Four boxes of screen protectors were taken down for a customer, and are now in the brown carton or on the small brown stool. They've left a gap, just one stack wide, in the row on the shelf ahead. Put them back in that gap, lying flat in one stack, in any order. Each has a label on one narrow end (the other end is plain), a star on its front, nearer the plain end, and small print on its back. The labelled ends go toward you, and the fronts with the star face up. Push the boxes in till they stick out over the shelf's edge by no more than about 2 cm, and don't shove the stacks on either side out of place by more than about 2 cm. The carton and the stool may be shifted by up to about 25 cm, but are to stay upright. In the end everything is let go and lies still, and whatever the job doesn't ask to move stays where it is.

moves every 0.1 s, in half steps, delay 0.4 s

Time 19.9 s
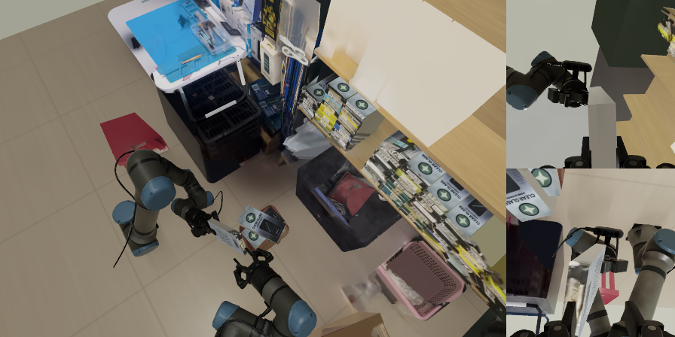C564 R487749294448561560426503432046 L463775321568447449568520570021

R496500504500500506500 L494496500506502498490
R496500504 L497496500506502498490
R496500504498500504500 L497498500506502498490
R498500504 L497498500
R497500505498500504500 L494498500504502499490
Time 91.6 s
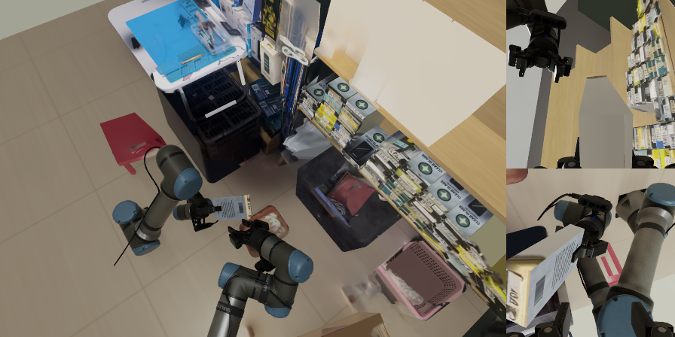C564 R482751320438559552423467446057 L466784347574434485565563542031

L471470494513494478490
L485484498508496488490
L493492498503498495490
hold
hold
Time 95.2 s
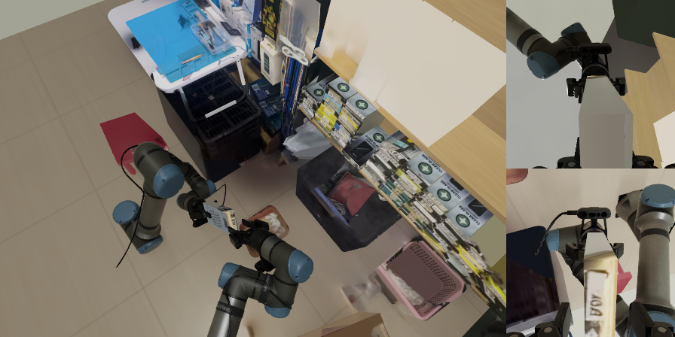C564 R482751320438559552423467446057 L459775337559431457578533554031

R481520514493498495500
R479520516493496495500
R479518516495496497500
R479518516493496495500
R481518514493496495500
R481518514493498495500
R487510509496498498460
R493504504499500499460
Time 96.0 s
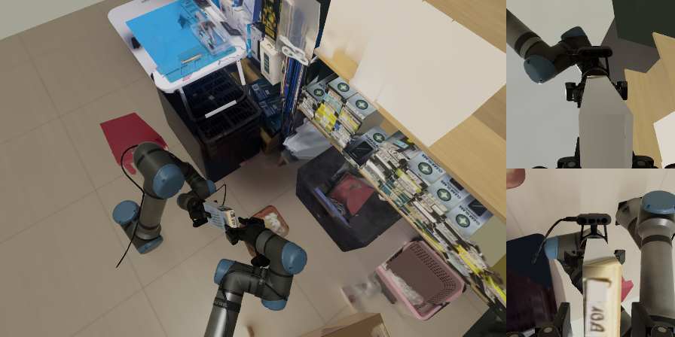C564 R478755323439563548423466446057 L459775337559431457578533554031

R497498500500500500460
R497500500500500500460
R497500500500500500467
R497500500500498500467
R497500500500498500467 L500500500501500501540
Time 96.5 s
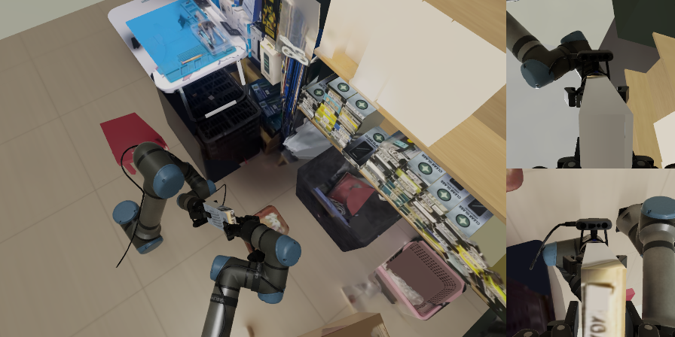C564 R476757325440566545423466446032 L459775337559432457578533554031

L500500500501500501540
R501498499 L500500500501500501540
R503496497 L500498500500500500540
R509488492 L500498500500500500535
R516480488 L500498500500500500522
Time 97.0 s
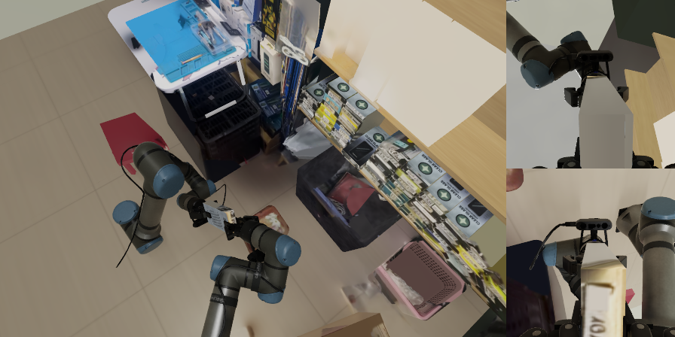C564 R475757325440566545423466446032 L459775337559432457577534554041

R516478488 L500500500500500500509
R516478488
R515480487
R518476487
R516478488
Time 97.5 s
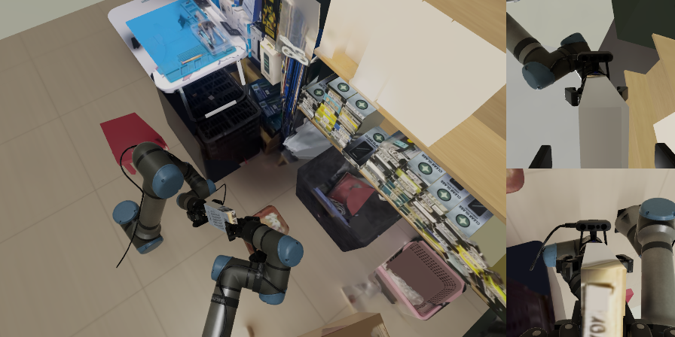C564 R477756323440566544423466446032 L459774337559432457577534554088

R510484494
R509488492
R507486493
R510484491
R509484492
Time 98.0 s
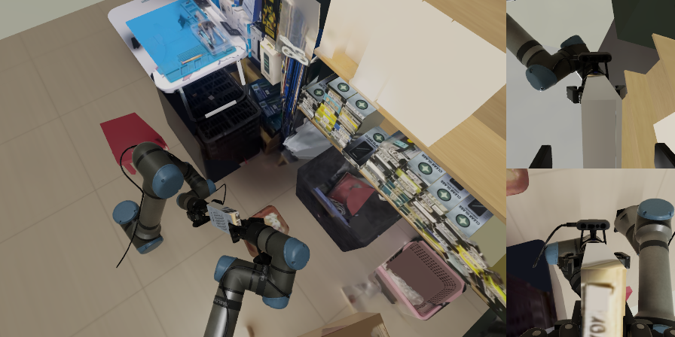C564 R481751321440566544423466446032 L459774337559432457577534554088

R509486492
R507486493
R507486493
R506490495
R504490496
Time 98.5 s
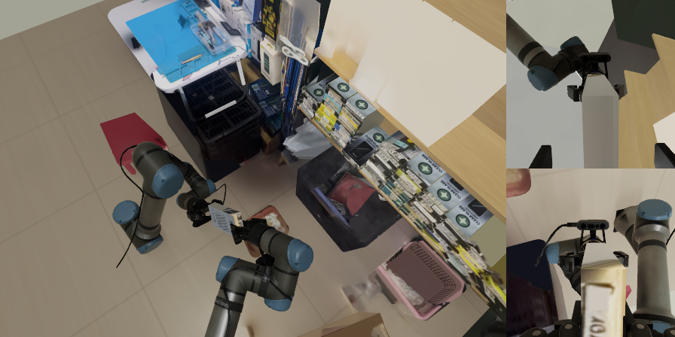C564 R482749320440566544423466446032 L459774337559432457577534554088

R504490496
R504488496
R504490496
R503492497
R503492497
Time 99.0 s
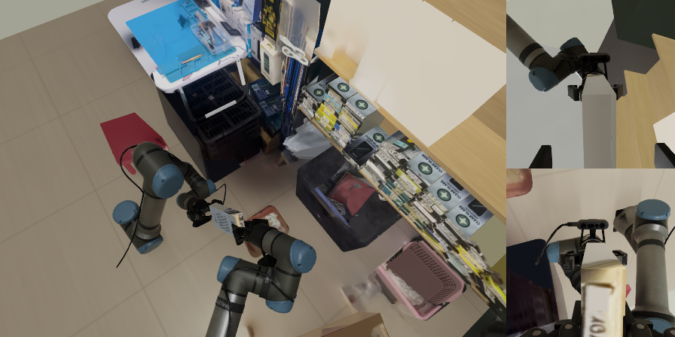C564 R484747319440566544423466446032 L459774337559432457577534554088

R503492497
R503492497
R503494497
R503492497
R503494497
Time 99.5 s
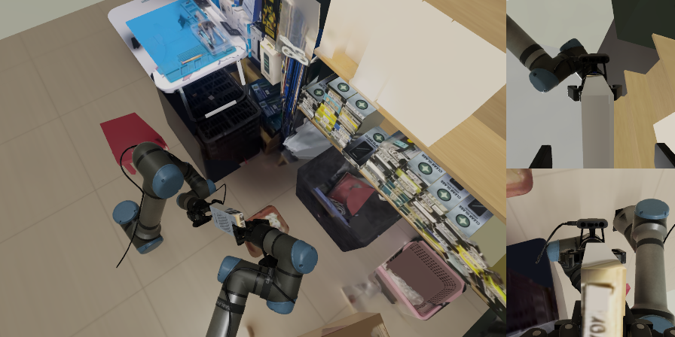C564 R484746318440566544423466446032 L459774337559432457577534554088

R503492497
R503494497
R503492497
R503494497
R501494499
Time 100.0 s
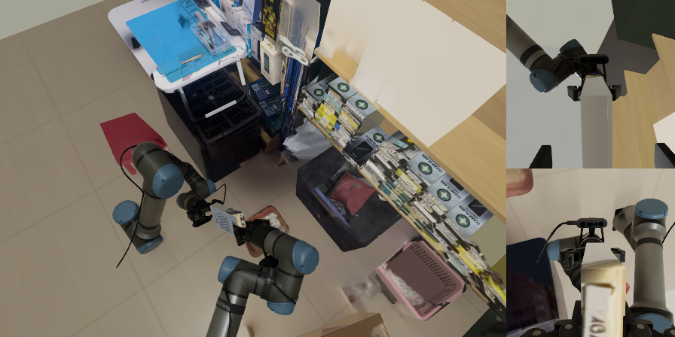C564 R485745318440566544423466446032 L459774337559432457577534554088

R501496499
hold
hold
hold
R504500504503500497490
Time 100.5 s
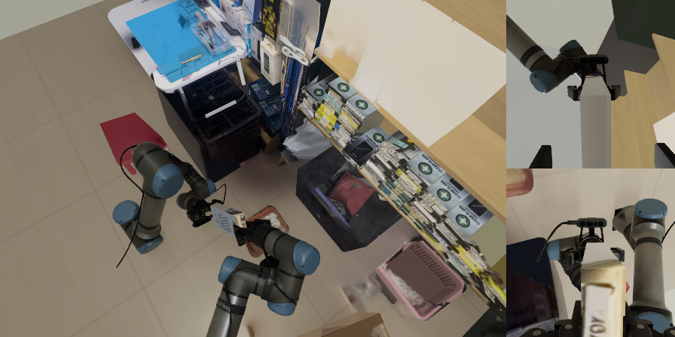C564 R485743317440566544423466445032 L459774337559432457577534554088

R512506513506500492490
R528514529512498481490
R544524544519498470490
R559526560525496459490
R572524572531496451490
R584520583533496444490
R595512589536498438490
R605504594538500434490
R612492593539504430490
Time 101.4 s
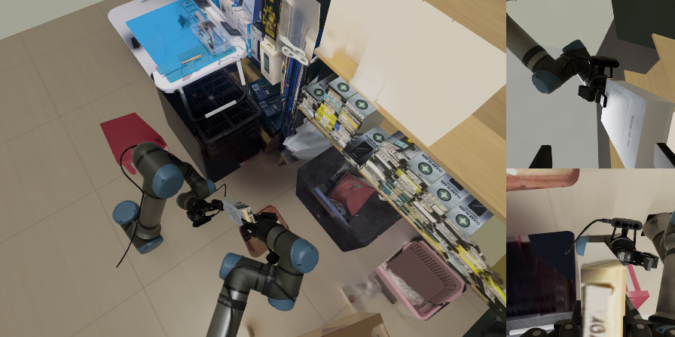C564 R494747326453571553419490442032 L459774337559432457577534554088

R617478589538508429490
R617464580537512427490
R615452569535516428490
R612444553534520430490
R604440536531524432490
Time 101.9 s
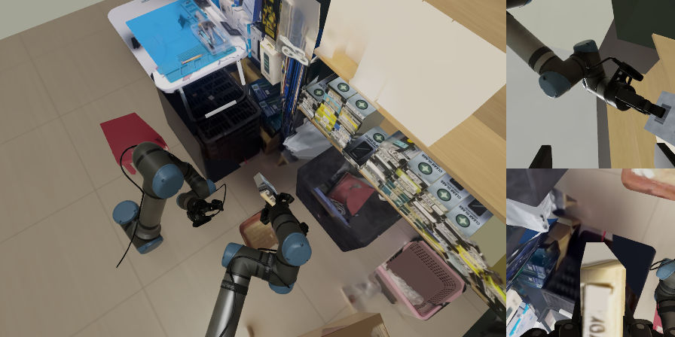C564 R517747346489567574429546447032 L459774337559432457577534554088

R598438520528526438490
R586440504526528445490
R579444489523530453490
R566452478519530459490
R557460474515528465490
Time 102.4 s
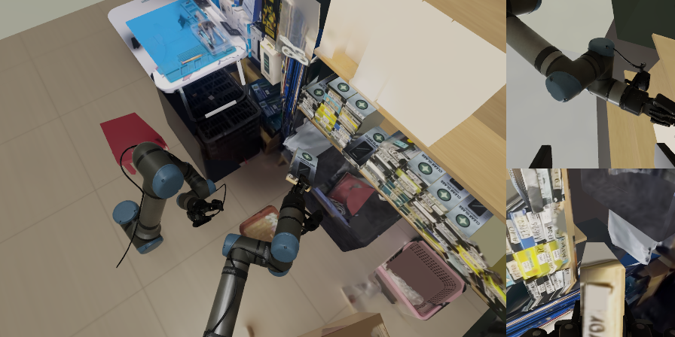C564 R545733359535535587466591477032 L459774337559432457577534554088

R544470471513524472490
R534478472511522479490
R523486477508516485490
R514494485505510490490
R505500493
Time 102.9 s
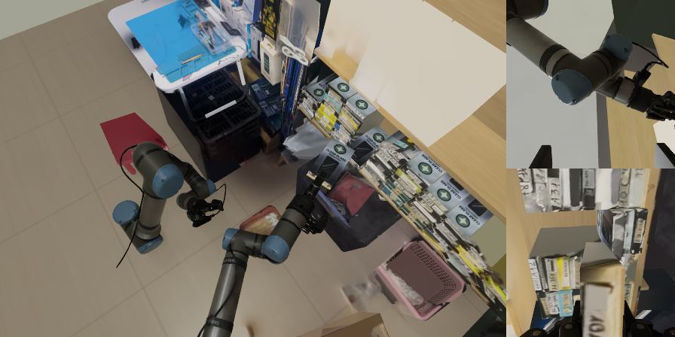C564 R559723355559509580491599495032 L459774337559432457577534554088

hold
hold
hold
hold
hold
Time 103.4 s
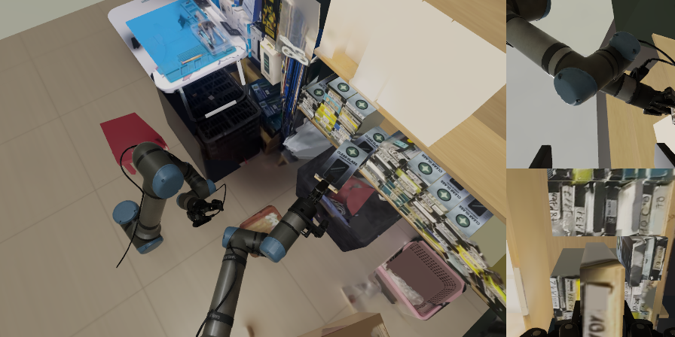C564 R563720351567500574501600500032 L459774337559432457577534554088

R505510506
R511520512
R515526514
R516524512499502501490
R516524512
R516524512
R518514511
R518504514501502501490
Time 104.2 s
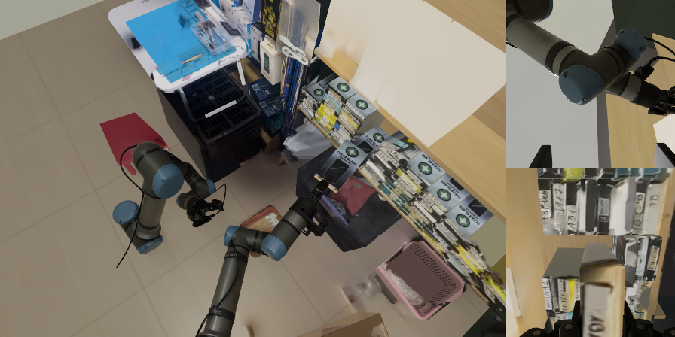C564 R565724353567500574500600500032 L459774337559432457577534554088

R518498514503504500490
R516500509501506501490
R512498505500508500490
R508496506500510500490
R502498514500514500490
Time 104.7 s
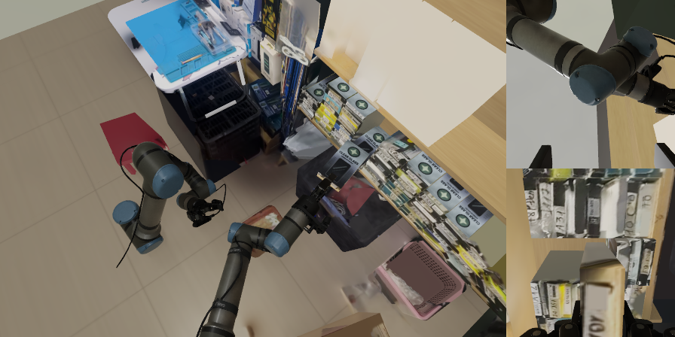C564 R568727356568501574500600499032 L459774337559432457577534554088

R498498518500516500490
R497498521500516500490
R496500522500514500490
R501500526500514500490
R505502527500512500490
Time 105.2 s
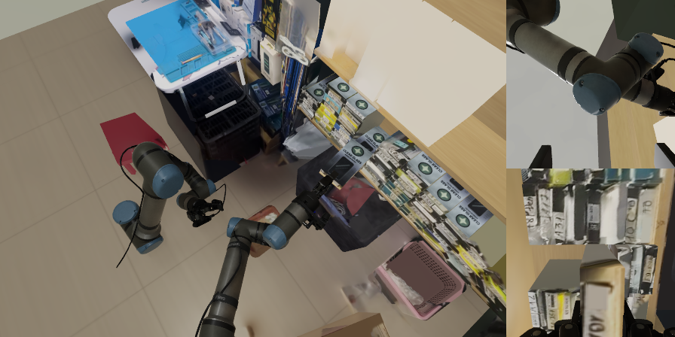C564 R570727359574501567500600499032 L459774337559432457577534554088

R512502529500510500490
R515502526500506500490
R520502525
R523504523
R527506521
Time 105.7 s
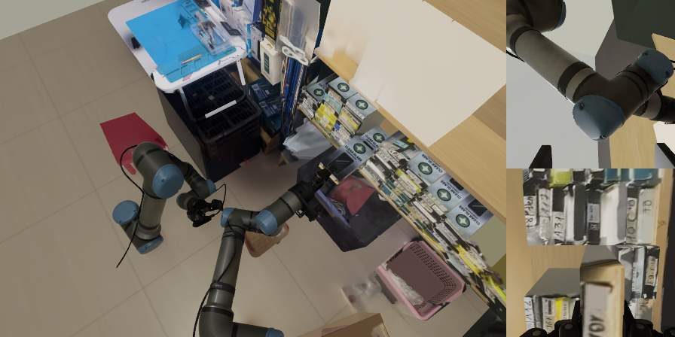C564 R571728364581501559500600500032 L459774337559432457577534554088

R527506519
R527504519
R529504517
R529504517
R529506517
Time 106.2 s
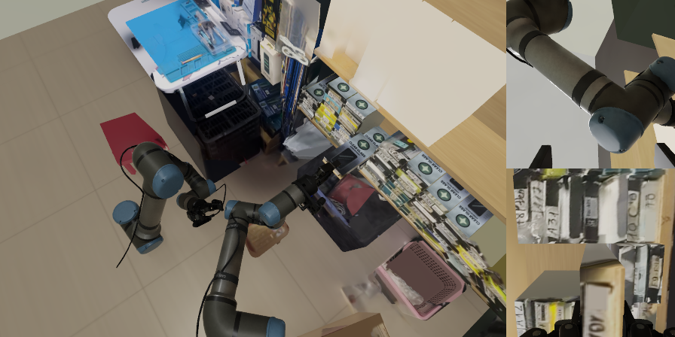C564 R574729369581501558500600500032 L459774337559432457577534554088

R529506517
R529506517
R529504517
R529504517
R529504517
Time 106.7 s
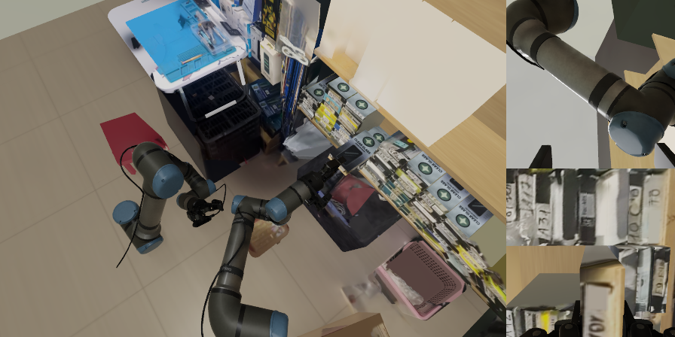C564 R580730373581501558500600500032 L459774337559432457577534554088

R529504517
R529500517
R529500517
R529498517
R529500517
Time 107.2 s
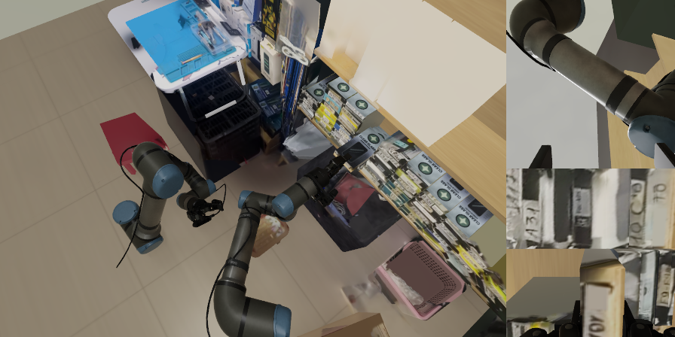C564 R586731377581501558500600499032 L459774337559432457577534554088

R529498517
R529500517
R522500513
R516500509
R507500502500502500519
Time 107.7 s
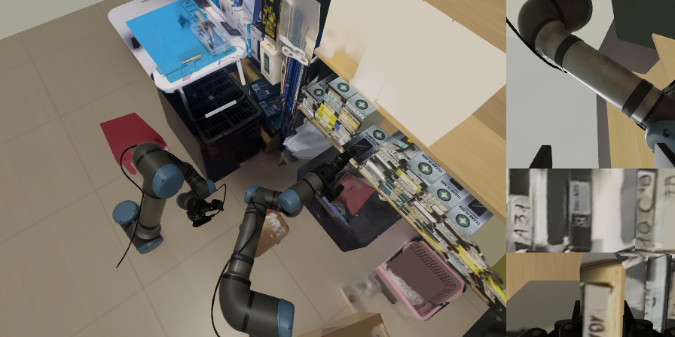C564 R593731382581501558500600499032 L459774337559432457577534554088

R504502499500502500519
R500506497500502500519
R497508500500500500515
R495506497
R492504494
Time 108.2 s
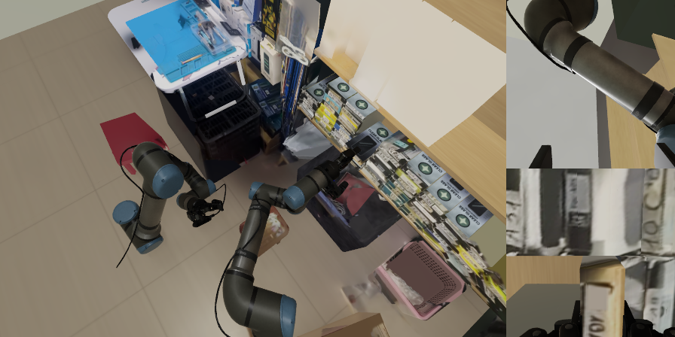C564 R595731384582501558500600499034 L459774337559432457577534554088

R485498489
R482494486
R481494485
R481494485
R481494485
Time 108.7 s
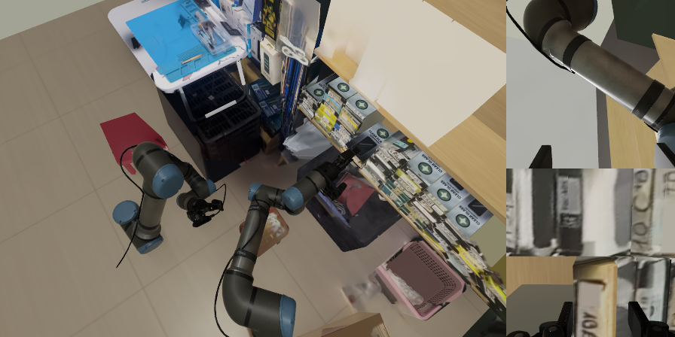C564 R595733383582501557500600499051 L459774337559432457577534554088

R481496485
R487494488500500500460
R489490491500500500460
R495490494500500500460
R496492496500500500463
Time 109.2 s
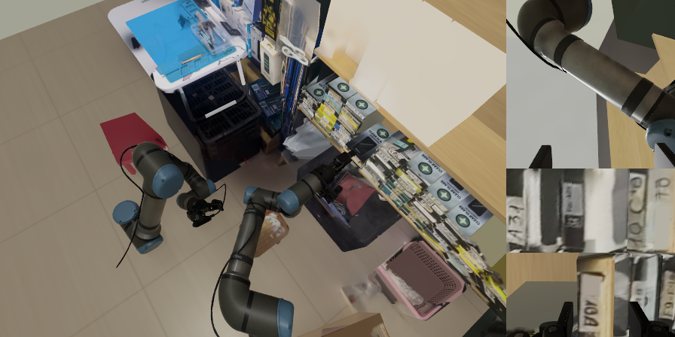C564 R590733380582501557500600499051 L459774337559432457577534554088

R508494503500500500477
R518494511500500500488
R526496517
R529502517
R529500517
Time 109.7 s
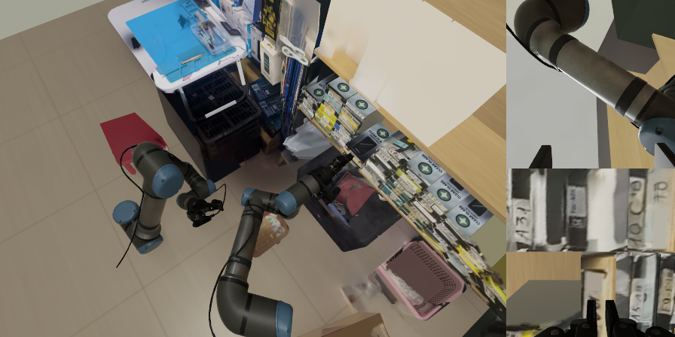C564 R589732379582501557500600499007 L459774337559432457577534554088

R529500517
R510500505
R492502491
R472484469500500500540
R463460455501500499540
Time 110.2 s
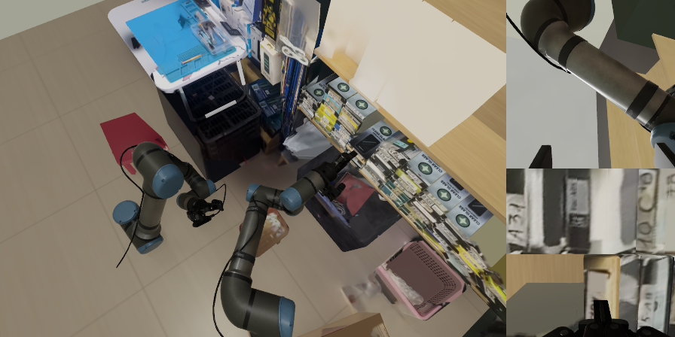C564 R594732383582501557500600499000 L459774337559432457577534554088

R456448445501500499540
R459450445500500500540
R474468464501500501540
R488482484501500501540
R499496499500500500540
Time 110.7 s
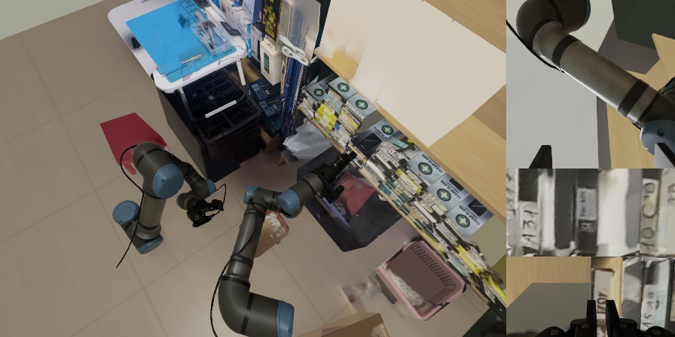C564 R589728377582500557500600499023 L459774337559432457577534554088

R500498500500500500529
R500498500500500500517
R501498499500500500505
hold
hold
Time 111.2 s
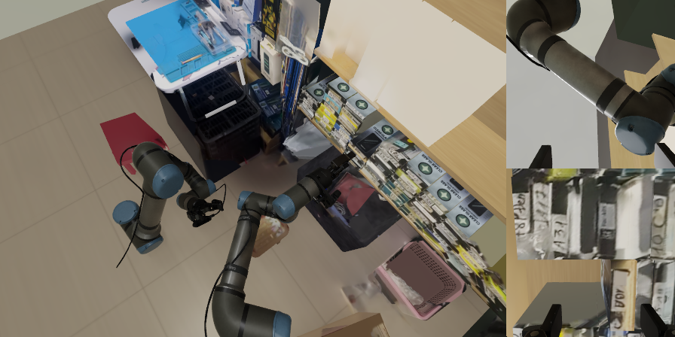C564 R586724373582501557500600499076 L459774337559432457577534554088

hold
hold
hold
hold
hold
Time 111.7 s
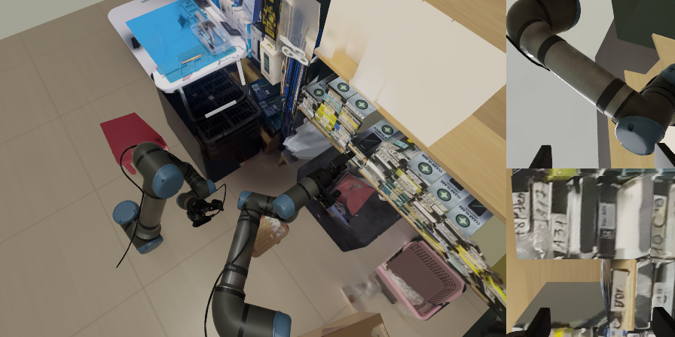C564 R586724373582501557500600499087 L459774337559432457577534554088

hold
hold
hold
hold
hold
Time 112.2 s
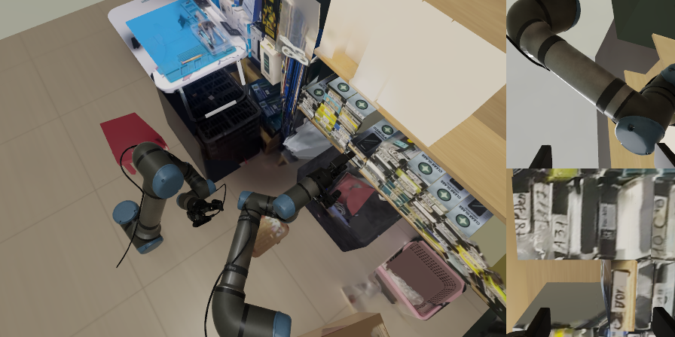C564 R586724373582501557500600499087 L459774337559432457577534554088

hold
hold
hold
hold
hold
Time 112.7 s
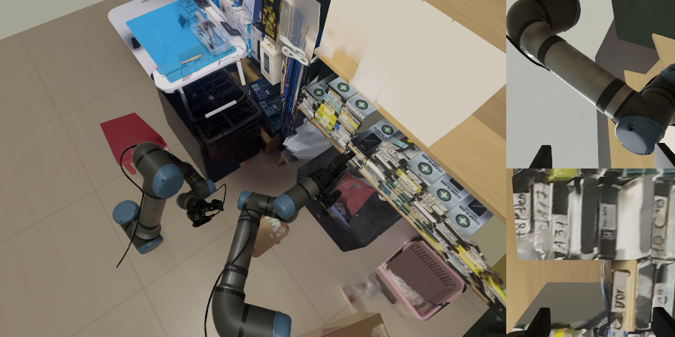C564 R586724373582501557500600499087 L459774337559432457577534554088

done
